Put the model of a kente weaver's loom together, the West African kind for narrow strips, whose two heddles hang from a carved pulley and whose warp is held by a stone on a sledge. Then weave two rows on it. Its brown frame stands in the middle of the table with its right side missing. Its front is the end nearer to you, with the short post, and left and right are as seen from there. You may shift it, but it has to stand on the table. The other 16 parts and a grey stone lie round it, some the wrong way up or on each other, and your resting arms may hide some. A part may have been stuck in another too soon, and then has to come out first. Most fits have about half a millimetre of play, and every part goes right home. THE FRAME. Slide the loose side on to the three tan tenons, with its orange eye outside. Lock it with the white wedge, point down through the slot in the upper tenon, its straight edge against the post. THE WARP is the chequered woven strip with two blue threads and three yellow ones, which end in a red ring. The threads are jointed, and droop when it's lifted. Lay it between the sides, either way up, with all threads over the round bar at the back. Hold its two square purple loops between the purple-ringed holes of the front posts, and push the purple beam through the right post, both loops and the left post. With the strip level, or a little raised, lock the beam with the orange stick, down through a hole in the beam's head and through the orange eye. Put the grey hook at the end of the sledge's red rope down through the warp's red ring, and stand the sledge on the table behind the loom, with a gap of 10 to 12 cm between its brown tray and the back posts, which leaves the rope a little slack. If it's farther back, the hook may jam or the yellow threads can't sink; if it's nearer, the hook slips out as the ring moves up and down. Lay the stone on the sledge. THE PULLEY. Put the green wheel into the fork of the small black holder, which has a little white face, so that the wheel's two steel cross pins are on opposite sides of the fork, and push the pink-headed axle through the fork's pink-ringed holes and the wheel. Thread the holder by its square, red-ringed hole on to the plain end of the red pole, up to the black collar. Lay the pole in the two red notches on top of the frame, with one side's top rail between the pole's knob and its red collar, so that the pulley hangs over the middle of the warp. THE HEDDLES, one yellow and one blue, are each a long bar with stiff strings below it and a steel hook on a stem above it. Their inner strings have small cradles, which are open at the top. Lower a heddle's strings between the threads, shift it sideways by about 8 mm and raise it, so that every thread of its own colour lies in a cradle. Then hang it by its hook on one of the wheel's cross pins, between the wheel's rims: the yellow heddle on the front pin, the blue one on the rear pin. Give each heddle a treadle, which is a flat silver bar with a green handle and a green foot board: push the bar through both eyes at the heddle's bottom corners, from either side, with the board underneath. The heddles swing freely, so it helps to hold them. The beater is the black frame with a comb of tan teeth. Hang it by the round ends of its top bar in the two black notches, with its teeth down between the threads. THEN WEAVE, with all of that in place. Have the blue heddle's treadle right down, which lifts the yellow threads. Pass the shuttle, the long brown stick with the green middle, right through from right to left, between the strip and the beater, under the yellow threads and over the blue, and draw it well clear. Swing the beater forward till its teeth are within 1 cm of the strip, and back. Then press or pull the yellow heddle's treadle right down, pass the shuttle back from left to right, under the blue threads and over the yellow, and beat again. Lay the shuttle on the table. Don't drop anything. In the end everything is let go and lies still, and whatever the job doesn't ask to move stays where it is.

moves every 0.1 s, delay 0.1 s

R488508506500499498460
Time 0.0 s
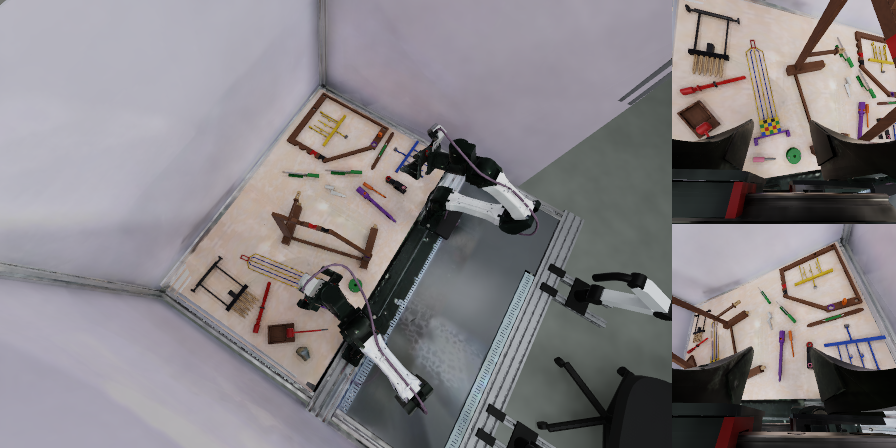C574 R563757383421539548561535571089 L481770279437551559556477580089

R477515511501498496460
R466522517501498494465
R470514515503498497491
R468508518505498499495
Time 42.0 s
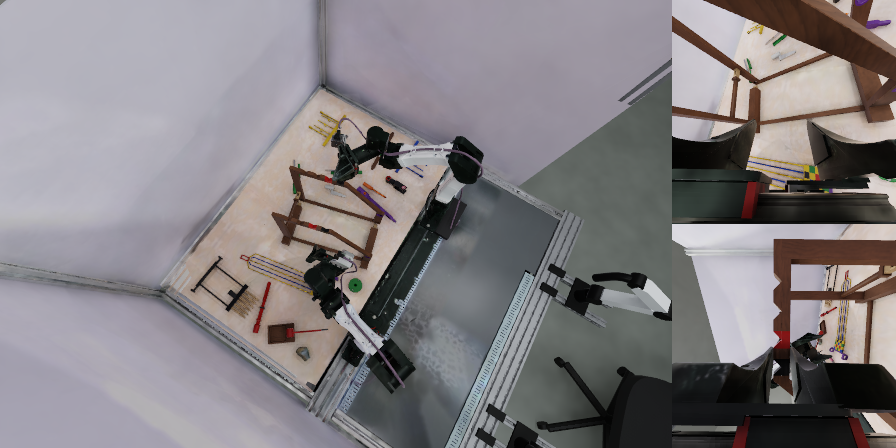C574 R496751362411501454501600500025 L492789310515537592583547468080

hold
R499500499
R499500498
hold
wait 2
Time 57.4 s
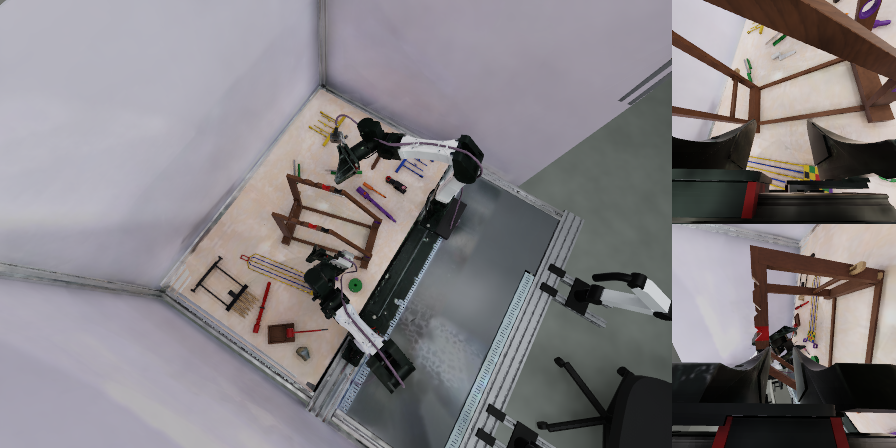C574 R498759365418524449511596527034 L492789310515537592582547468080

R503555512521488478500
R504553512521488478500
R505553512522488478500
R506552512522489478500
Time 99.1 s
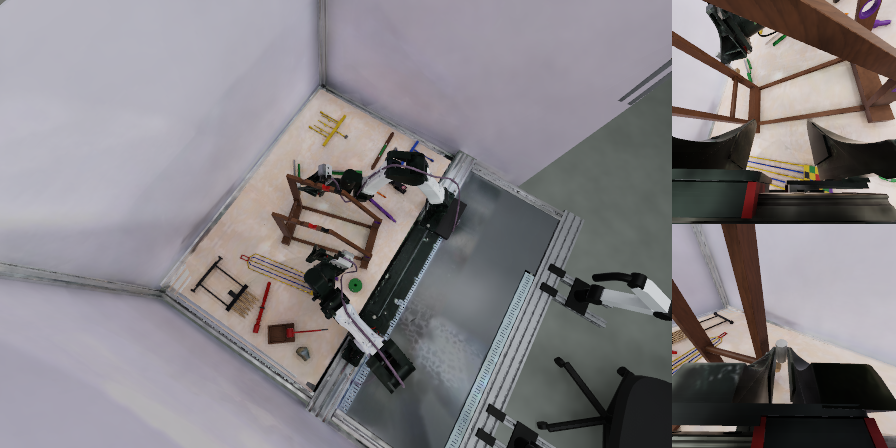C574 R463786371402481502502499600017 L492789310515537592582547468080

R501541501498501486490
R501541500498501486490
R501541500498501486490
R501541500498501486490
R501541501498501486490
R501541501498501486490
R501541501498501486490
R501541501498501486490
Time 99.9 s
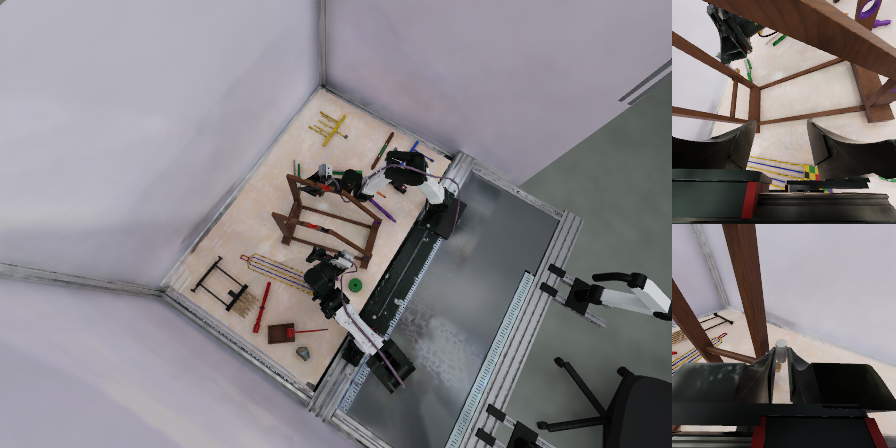C574 R463786371402481502502499600017 L492789310515537592582547468080

R501542501498501486490
R501543501498501486490
R501543501498501485490
R501543501497501485490
R501543500497501485490
R501543500498501485490
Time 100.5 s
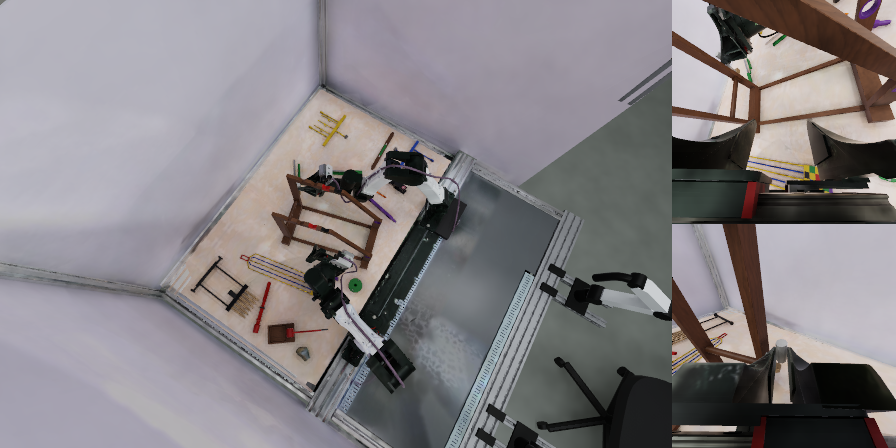C574 R463786371402480502502499600016 L492789310515537592582547468080

R501543500498501485490
R501543501498501485490
R501543501498501485490
R501543501497501485490
R501544501497501485490
R501546501498501485490
R501546501498501485490
R501546500498501485490
R501545500497501484490
R501545500497501484490
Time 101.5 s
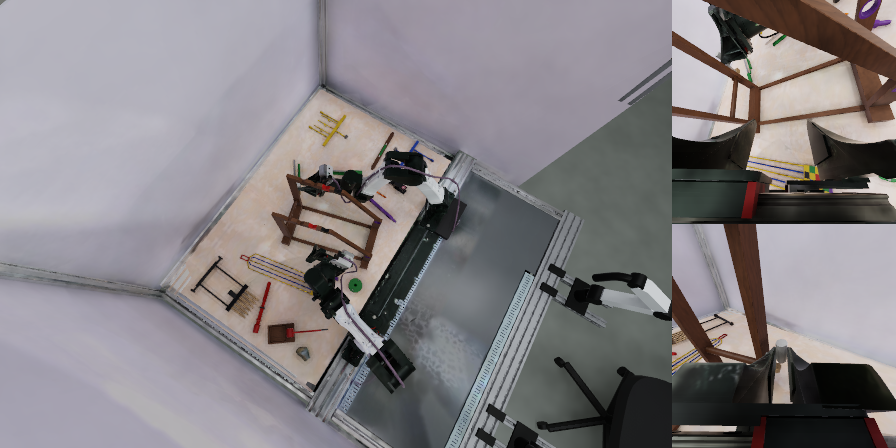C574 R463786371402479502502499600017 L492789310515537592582547468080

R501546501497501484490
R501546501498501484490
R501546501498501484490
R501546501498501484490
R501547501497501484490
R501548501497501484490
R501548500497501484490
R501548500498501483490
R501548500498501483490
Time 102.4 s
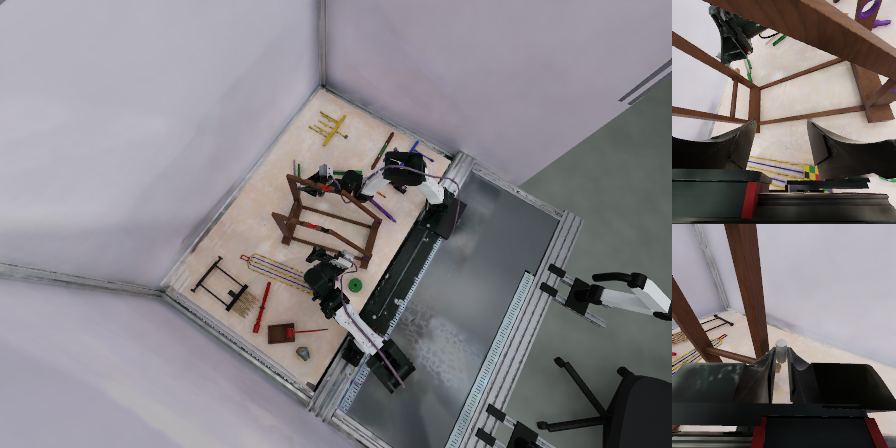C574 R463786371402478502502499600017 L492789310515537592582547468080

R501548501498501483490
R501548501497501483490
R501548501497501483490
R501548501497501483490
R501548501498501483490
R501549501498501483490
R501551500498501483490
R501551500497501483490
R501550500497501483490
R501550501497501482490
R501550501498501482490
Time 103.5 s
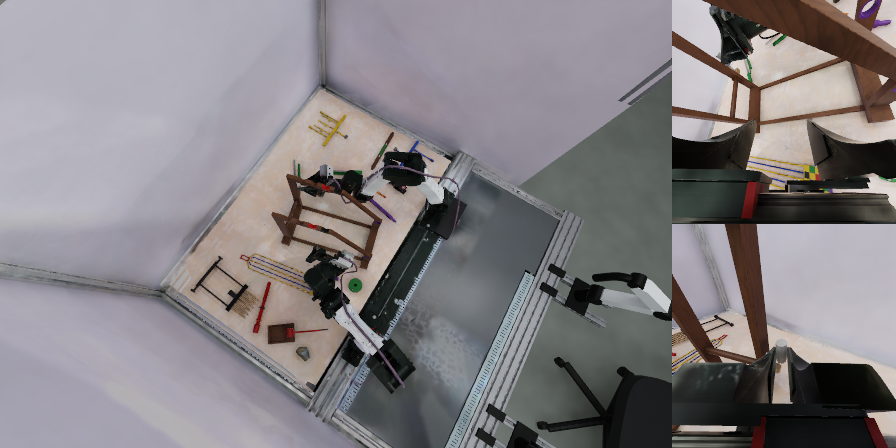C574 R463786371403477502502499600017 L492789310515537592582547468080

R501550501498501482490
R501551501497501482490
R501550501497501482490
R501551501497501482490
R501552500497501482490
R501553500498501482490
R501553500498501482490
R501553501497501482490
R501553501497501482490
R501553501497501482490
R501553500497501481490
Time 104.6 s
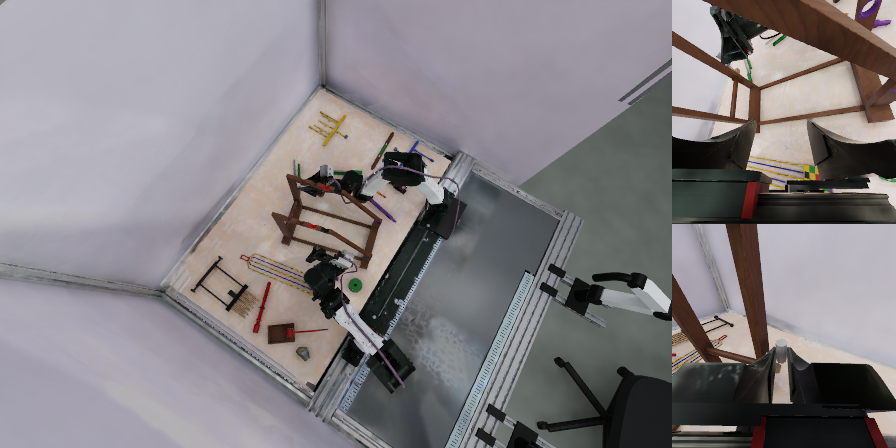C574 R463786371403477502502499600017 L492789310515537592582547468080

R501553500497501481490
R501553501497501481490
R501553501497501481490
R501554501497501481490
R501555500497501481490
R501555500497501481490
R501555501497501481490
R501555501497501481490
R501555501497501481490
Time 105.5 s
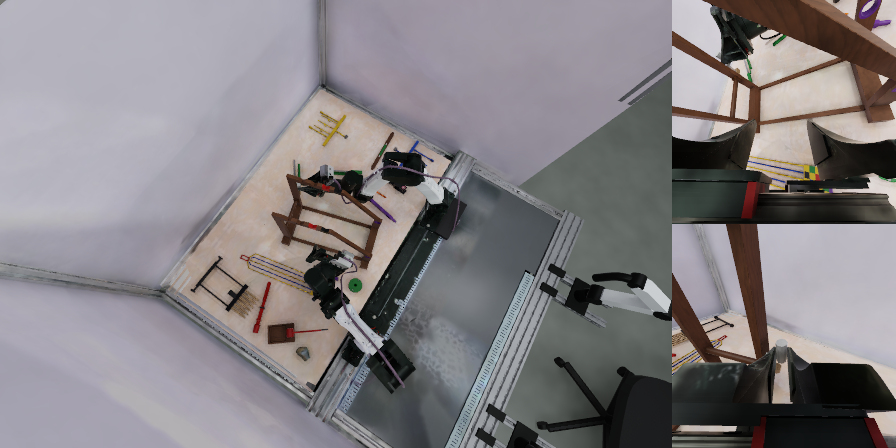C574 R463786371403476502502499600017 L492789310515537592582547468080

R501555500497501481490
R501555501497501481490
R501555501497501481490
R501555501497501480490
R501557500497501480490
R501558500497500480490
R501558501497501480490
R501558501497501480490
R501558499497500480490
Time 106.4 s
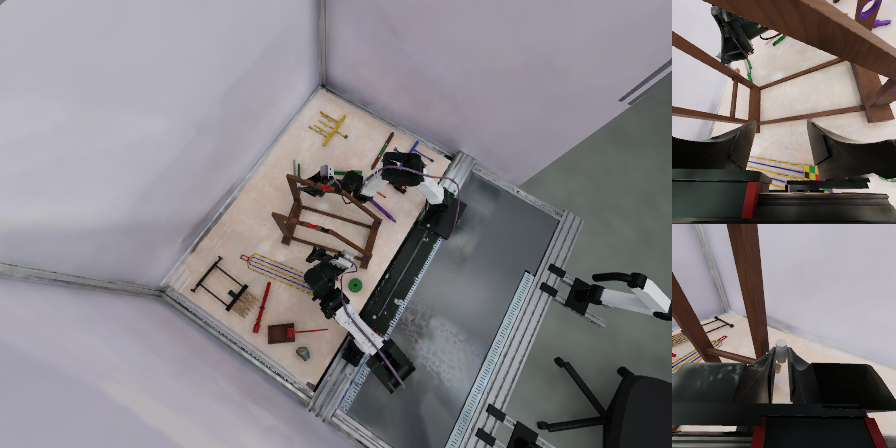C574 R463786371403476502502499600017 L492789310515537592582547468080

R501558500497500480490
R500558500497500480490
R500558499497500480490
R500558499497500480490
